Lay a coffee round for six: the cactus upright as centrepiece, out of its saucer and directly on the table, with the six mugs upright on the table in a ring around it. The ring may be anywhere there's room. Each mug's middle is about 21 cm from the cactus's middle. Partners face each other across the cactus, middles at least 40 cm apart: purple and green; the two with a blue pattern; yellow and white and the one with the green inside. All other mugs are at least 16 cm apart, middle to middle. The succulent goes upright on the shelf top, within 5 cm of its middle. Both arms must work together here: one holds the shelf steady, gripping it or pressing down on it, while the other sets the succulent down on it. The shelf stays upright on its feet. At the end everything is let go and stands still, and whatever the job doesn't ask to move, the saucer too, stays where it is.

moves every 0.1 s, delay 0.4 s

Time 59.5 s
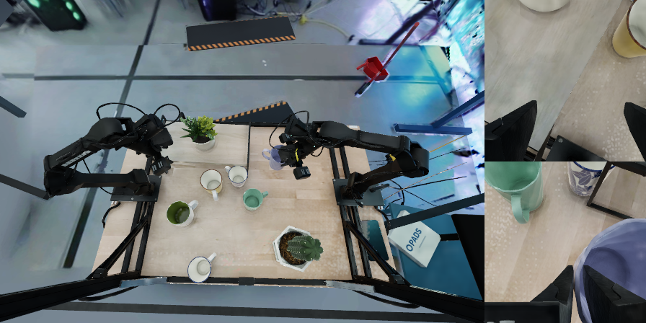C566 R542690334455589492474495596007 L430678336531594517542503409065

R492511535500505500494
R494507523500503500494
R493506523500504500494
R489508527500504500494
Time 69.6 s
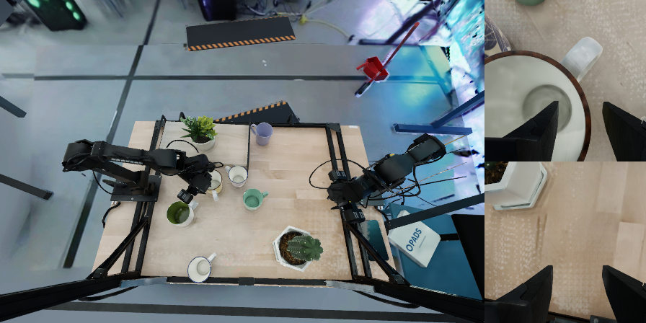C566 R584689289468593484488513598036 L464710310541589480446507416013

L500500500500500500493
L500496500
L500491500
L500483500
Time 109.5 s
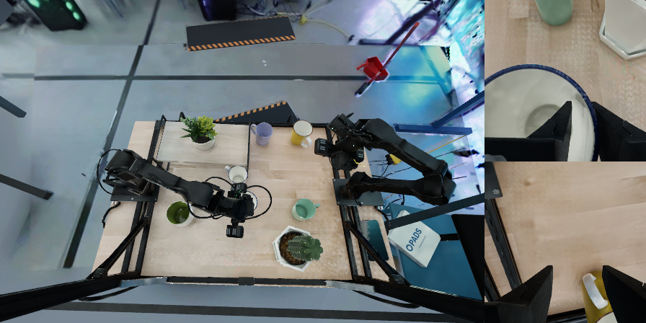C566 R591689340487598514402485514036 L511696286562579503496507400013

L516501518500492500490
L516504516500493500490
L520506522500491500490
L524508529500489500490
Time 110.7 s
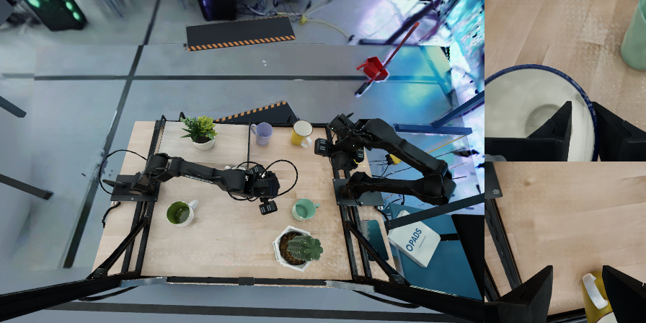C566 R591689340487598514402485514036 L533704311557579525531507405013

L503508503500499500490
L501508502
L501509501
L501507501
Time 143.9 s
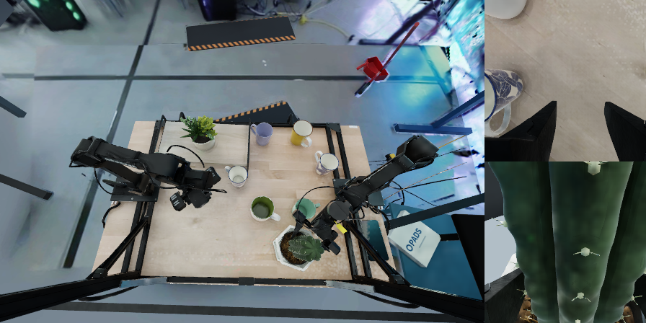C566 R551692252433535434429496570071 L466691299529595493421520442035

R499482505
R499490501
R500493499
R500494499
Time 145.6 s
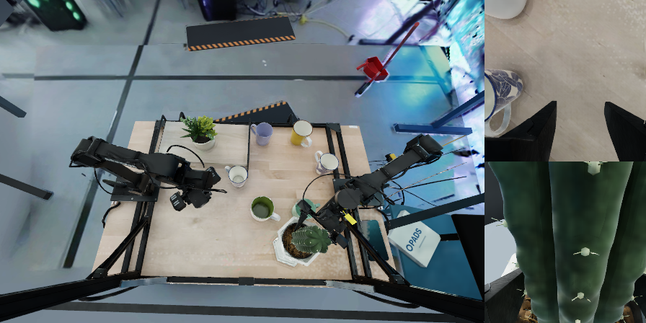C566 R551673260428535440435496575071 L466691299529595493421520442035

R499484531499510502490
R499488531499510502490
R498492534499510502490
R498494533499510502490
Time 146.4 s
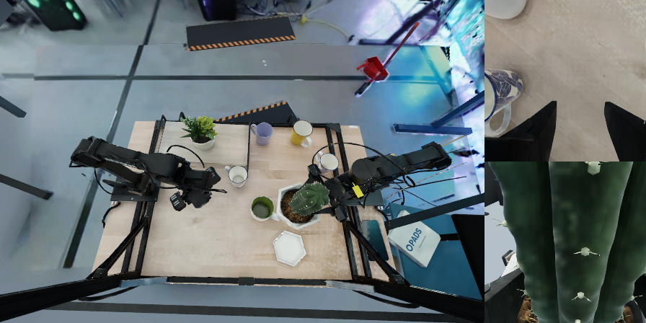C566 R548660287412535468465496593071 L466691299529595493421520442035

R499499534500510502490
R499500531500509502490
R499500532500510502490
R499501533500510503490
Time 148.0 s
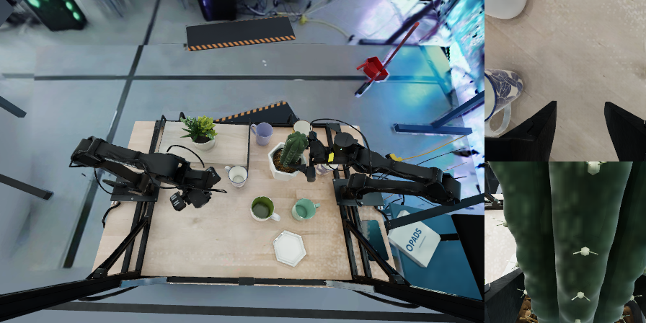C566 R547679335408534521521496598071 L466691299529595493421520442035

R499513502501504502490
R499508503501503502490
R499504502
R498503501
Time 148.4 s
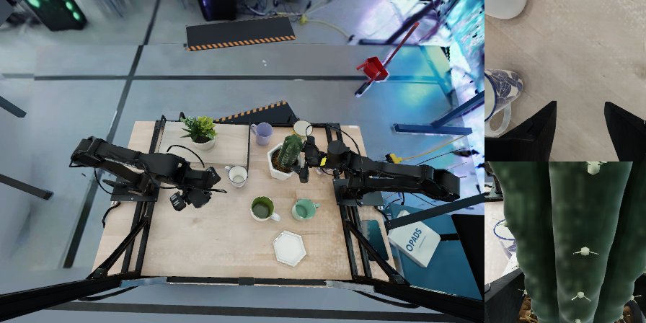C566 R547690338411534530531495595071 L466691299529595493421520442035

R498503500
R498501500
R499500501
R499499501
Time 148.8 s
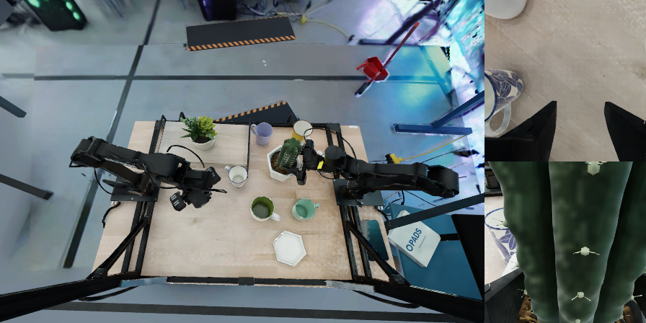C566 R547695338412534533533495594071 L466691299529595493421520442035

R499500500
R499501500
R499503500
R499502500
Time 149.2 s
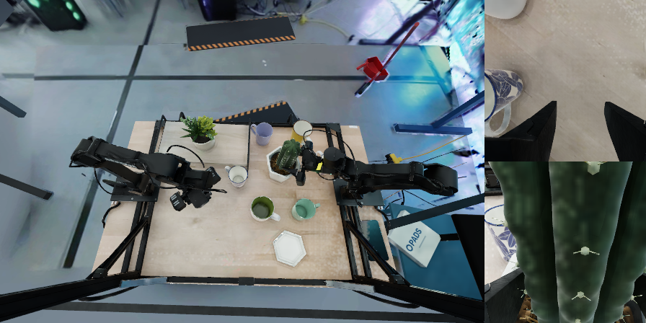C566 R547697338412533533534495594071 L466691299529595493421520442035

R500501500500500500514
R500501500500500499510
R500501500500500499509
hold
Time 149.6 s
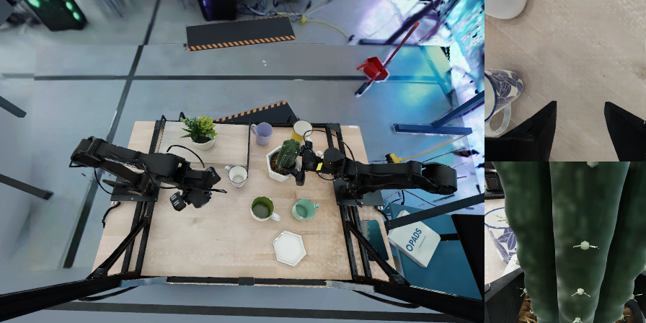C566 R547697339411531534534495594071 L466691299529595493421520442035

hold
hold
hold
hold
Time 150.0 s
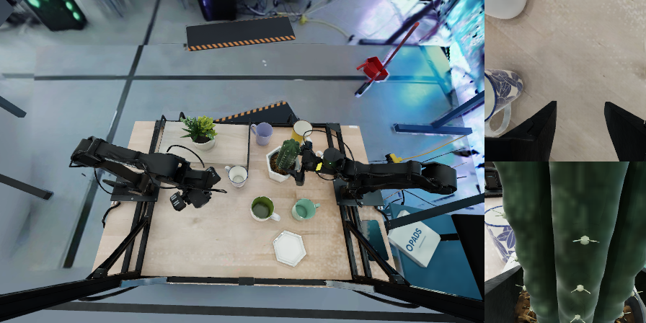C566 R547697339411532534534495594080 L466691299529595493421520442035

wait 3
R506498498
R512496495
R521494491
R527492489
R531491488
R531492489
R519494493
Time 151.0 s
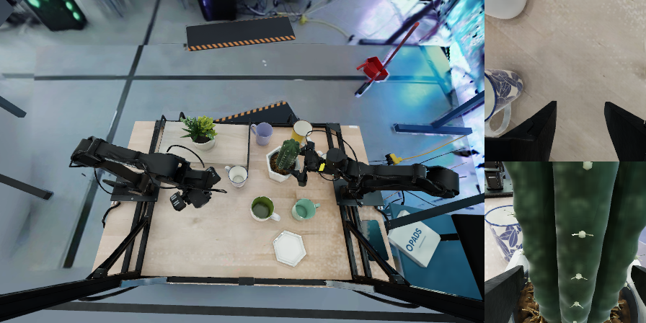C566 R551695337411531534534495594080 L466691299529595493421520442035

R517490493500500499500
R521482491
R524481491500501498500
R521481492500500498500
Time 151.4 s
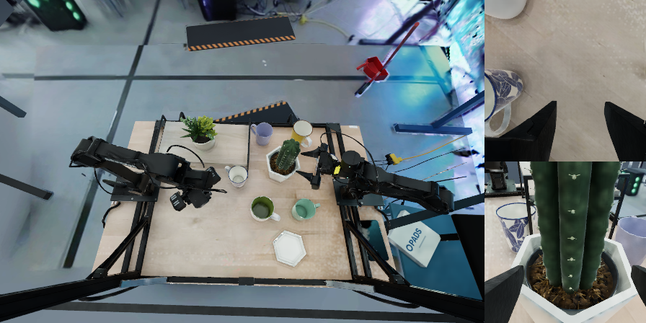C566 R562691333411530534534495594080 L466691299529595493421520442035

R512488496
R504497498
hold
hold
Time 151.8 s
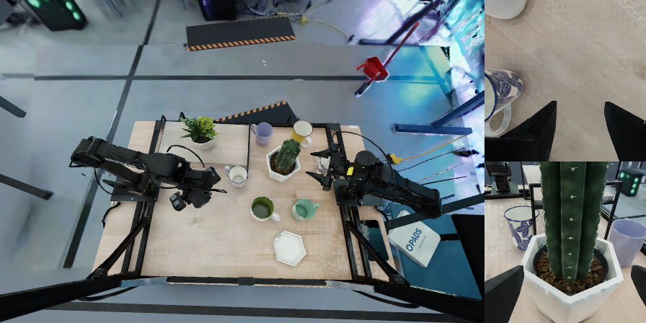C566 R570684330412532535535494593080 L466691299529595493421520442035

hold
hold
hold
hold
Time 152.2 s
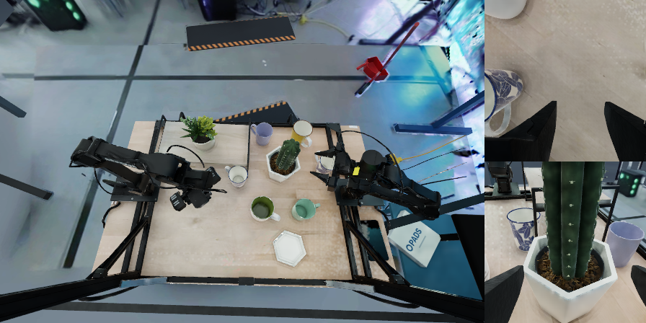C566 R571683329412532534534493594080 L466691299529595493421520442035

hold
hold
hold
hold
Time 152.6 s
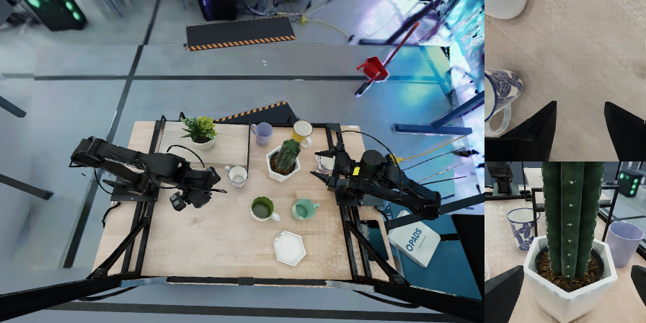C566 R571683329412532534534493594080 L466691299529595493421520442035

hold
hold
hold
hold
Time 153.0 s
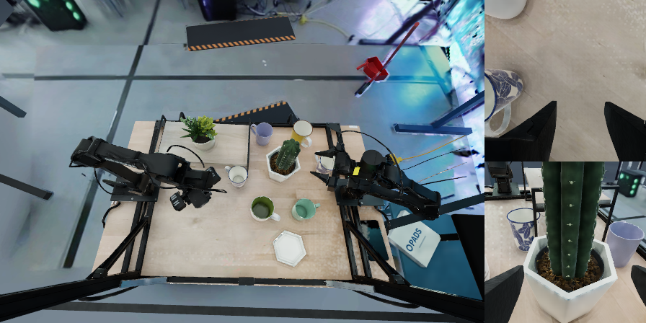C566 R571683329412532534534493594080 L466691299529595493421520442035

hold
hold
hold
hold
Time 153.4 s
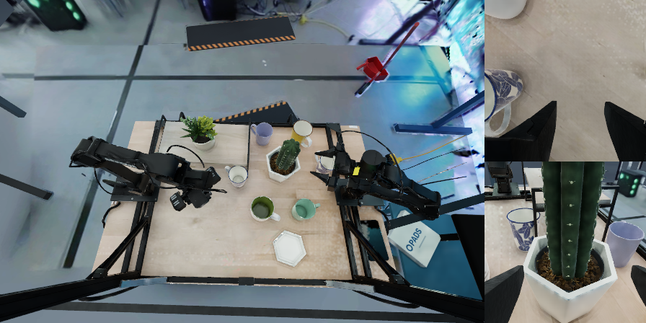C566 R571683329412532534534493594080 L466691299529595493421520442035

done
